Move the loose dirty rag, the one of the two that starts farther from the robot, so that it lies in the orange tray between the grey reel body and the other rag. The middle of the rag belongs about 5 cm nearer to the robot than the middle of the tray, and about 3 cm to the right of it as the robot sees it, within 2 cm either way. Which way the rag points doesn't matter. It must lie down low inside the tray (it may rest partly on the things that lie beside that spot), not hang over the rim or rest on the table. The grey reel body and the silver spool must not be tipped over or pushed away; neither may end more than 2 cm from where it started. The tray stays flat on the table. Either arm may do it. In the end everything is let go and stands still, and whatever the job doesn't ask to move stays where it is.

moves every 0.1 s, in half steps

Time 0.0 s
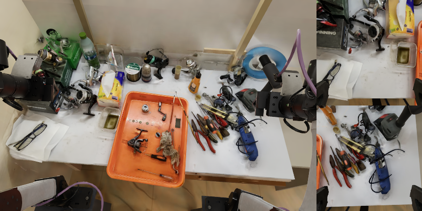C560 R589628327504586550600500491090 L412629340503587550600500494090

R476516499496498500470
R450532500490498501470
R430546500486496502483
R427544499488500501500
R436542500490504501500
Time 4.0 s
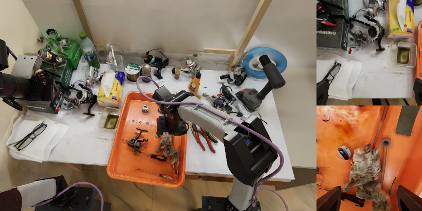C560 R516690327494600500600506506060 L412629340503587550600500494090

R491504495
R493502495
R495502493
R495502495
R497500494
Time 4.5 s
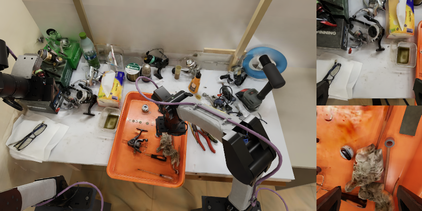C560 R515690327493600500600507506060 L412629340503587550600500494090

hold
R503500496
R503500496
hold
hold
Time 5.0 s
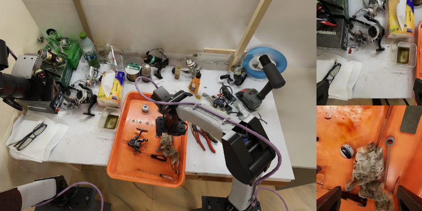C560 R515690327494600499600506505060 L412629340503587550600500494090

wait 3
R497520504
R493540505
R493540507
R495546505
R496542502
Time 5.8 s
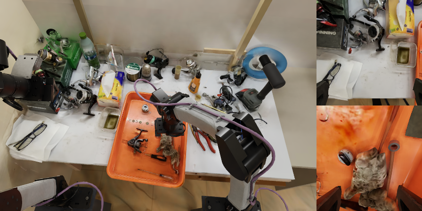C560 R514695327494600498600506505060 L412629340503587550600500494090

R498544500
R498542500
R498536500
R498526502
R498524500
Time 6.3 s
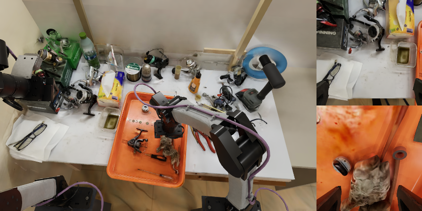C560 R513700328494600498600506505060 L412629340503587550600500494090

R502524498
R503530496
R503532496
R502526498
R502518498
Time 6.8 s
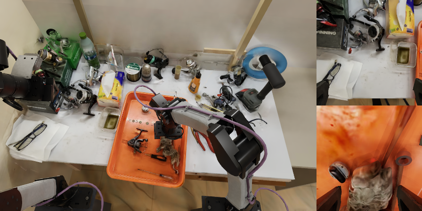C560 R513703328494600498600506505060 L412629340503587550600500494090

R502512498
R503512496
R503512496
R505512495
R503508496
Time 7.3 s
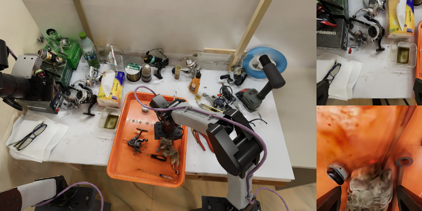C560 R514704327494600498600506505060 L412629340503587550600500494090

R502504498
hold
hold
R500502500500500500495
R500502500500500500495
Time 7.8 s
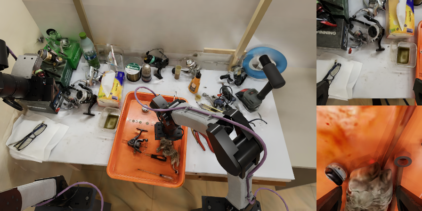C560 R514704327494600499600506505058 L412629340503587550600500494090

R500502500500500500492
R500502500500500500492
R500500498500500500492
R500500498498500500492
R500500498498500500492
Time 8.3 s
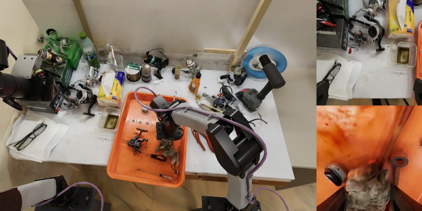C560 R514704327494600499600506505046 L412629340503587550600500494090

R500500500500500500492
R500500500500500500495
R500500500500500500495
R500492500500500500506
R500484502
R498470500498504500500
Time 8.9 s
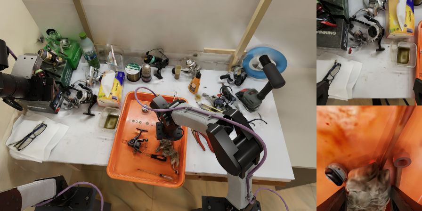C560 R514704327494600498600506505045 L412629340503587550600500494090

R494454499498508500500
R481450490496516500500
R470452485498520502500
R467458480498522502500
R478462485498520502500
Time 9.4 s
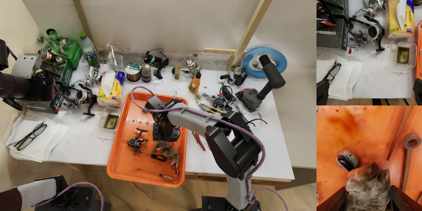C560 R510702324495600495600505497045 L412629340503587550600500494090

R481466492500518502500
R483468496500518502500
R481470496500516504500
R479472494500514504500
R481474494500512504500
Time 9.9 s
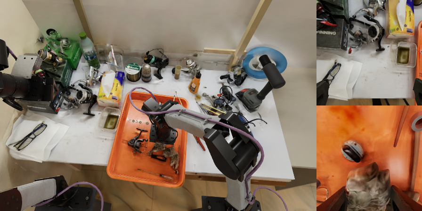C560 R508701321495600494599505488045 L412629340503587550600500494090

R479476494502512504500
R484476498502510502500
R488476503502508502500
R491476507502506504500
R495476509
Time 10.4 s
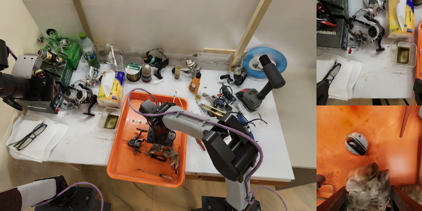C560 R506701320494600494599505483045 L412629340503587550600500494090

R495476509
R495478509
R497478508
R499482506
R500486504
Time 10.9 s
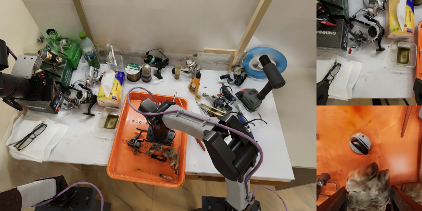C560 R505699320494600494598505483045 L412629340503587550600500494090

R498488502
R498492502
R498496502
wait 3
R500508500
R500516500
R500522500
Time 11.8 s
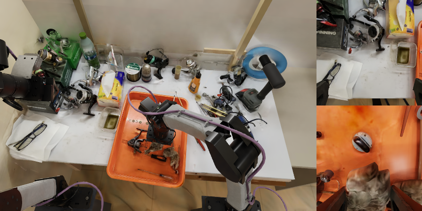C560 R505698320493600495598506483045 L412629340503587550600500494090

R500528500
R502534500
R505540495
R507542493
R507546493
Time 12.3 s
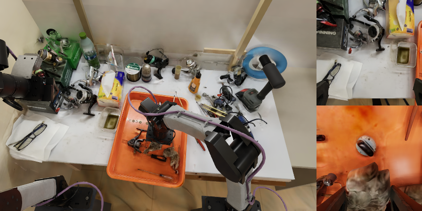C560 R504699321491600497598508483045 L412629340503587550600500494090

R507542493
R507540493495500495500
R509538491495500493500
R511538491495500493500
R511536491495500495500
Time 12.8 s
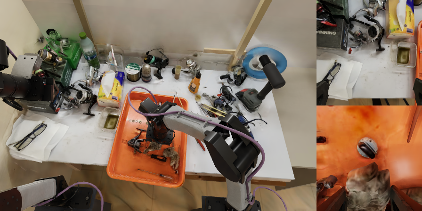C560 R504700322491600497598509483045 L412629340503587550600500494090

R511536493495500495500
R509530491495500495500
R505520495
R502506500
hold
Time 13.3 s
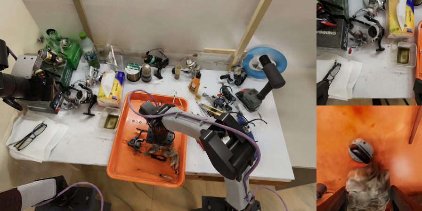C560 R504704321492600495598507483045 L412629340503587550600500494090

R502502498
R502502498
R502502498
R504502498
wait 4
R502500498500500498514
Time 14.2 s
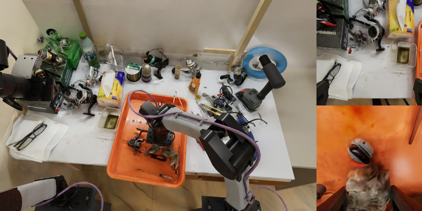C560 R505704320492600495598507483047 L412629340503587550600500494090

R502500498500500498514
R502500500500500498509
hold
hold
R500496502
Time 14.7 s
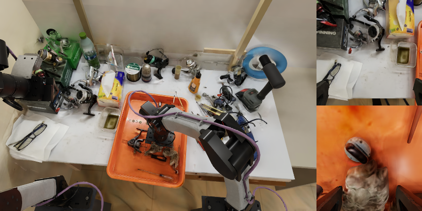C560 R505704320493600494598506483058 L412629340503587550600500494090

R498490504
R497484506
R495476507
R491466511
R489448511
